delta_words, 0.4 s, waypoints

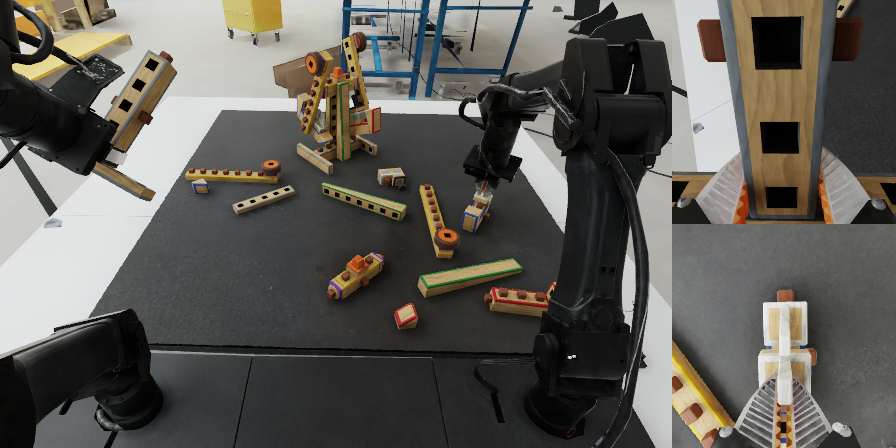R 341 466 681, 14 96 23, 82 2 -57, 5. L -303 235 429, -2 70 72, 87 36 -33, 31. Camera 557, 0 64 77, 100 -1 0

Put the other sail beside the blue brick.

R down 12 tipnear 1 close 5 L right 0 close 12
